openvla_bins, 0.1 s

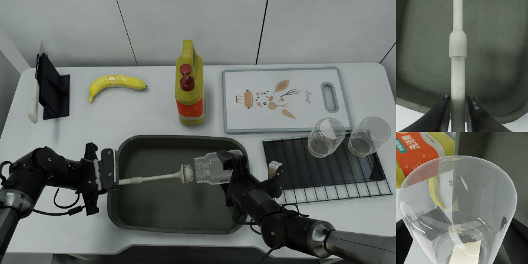R 60 88 778, -43 -40 81, 10 87 48, 76. L -198 119 778, 40 26 88, 12 94 -33, 15. Camera 869, -5 -46 -89

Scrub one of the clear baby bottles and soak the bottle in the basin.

128 128 128 128 128 128 142 130 127 128 128 128 128 0
